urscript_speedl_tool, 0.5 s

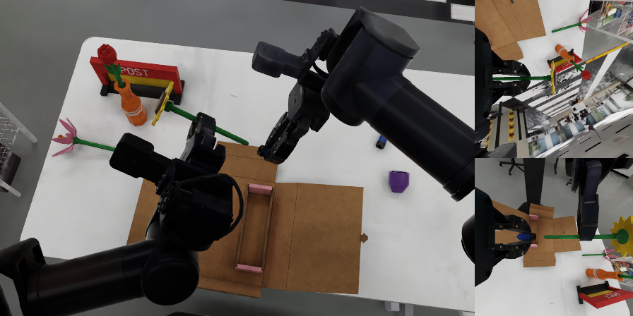R 69 731 304, -41 85 -33, 8 39 92, 19. L -67 670 336, -3 56 83, 50 -71 50, 10. Camera 926, 0 93 37, 100 0 0

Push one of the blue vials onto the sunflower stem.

speedl(in_tool([0.000, 0.000, 0.000, 0.00, 0.00, 0.00]), a=5) # right
rq_move(255) # right
speedl(in_tool([-0.061, 0.004, -0.001, 0.00, 0.00, 0.00]), a=5) # left
rq_move(255) # left
